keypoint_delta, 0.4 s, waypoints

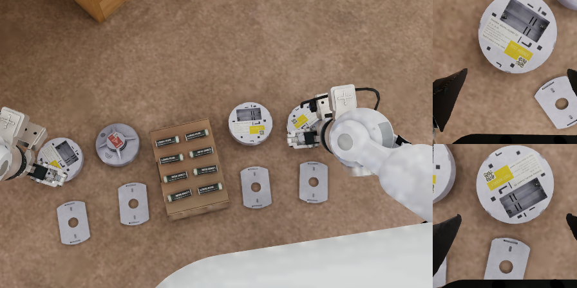R 207 1111 371, -6 94 34, 99 1 16, 98. L -352 1109 296, 7 98 16, 91 0 -40, 98. Camera 1192, 0 95 30, 100 0 0

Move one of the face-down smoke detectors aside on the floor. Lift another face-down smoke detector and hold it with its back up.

R501528502501501499501500501 L502533502500501500500500500
